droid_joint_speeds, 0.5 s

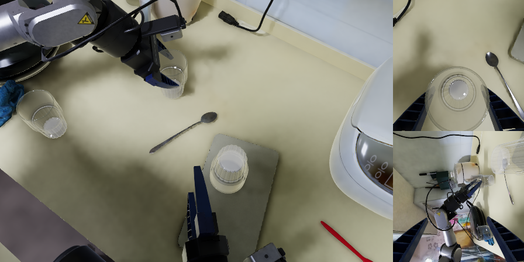R joints 40 -24 0 -133 65 -41 88, 268 -112 230, 73 68 -7, -12 3 -99, 101. L joints -41 41 -30 -87 -124 -64 -77, 508 124 92, 40 -40 -83, -70 -71 0, 80. Camera 155 -199 717, 37 26 -89, 57 -82 0

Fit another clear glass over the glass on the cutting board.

[-0.43, 0.12, 0.01, 0.20, -0.05, -0.24, -0.38, 0.00, 0.77, 0.03, 0.51, -0.88, 0.17, 0.33, -0.77, 0.62]
